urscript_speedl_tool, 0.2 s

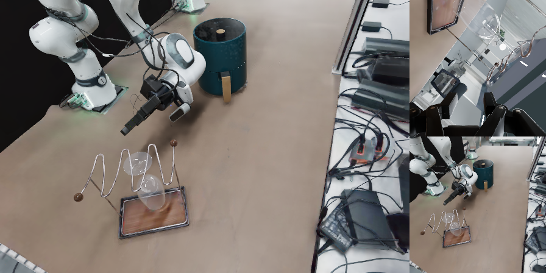R -277 508 500, -57 4 -82, 53 -74 -41, 46. Camera 724, -7 75 66, 100 10 0

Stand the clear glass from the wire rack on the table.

speedl(in_tool([0.060, 0.068, 0.066, -0.83, -0.05, -0.99]), a=5)
rq_move(68)
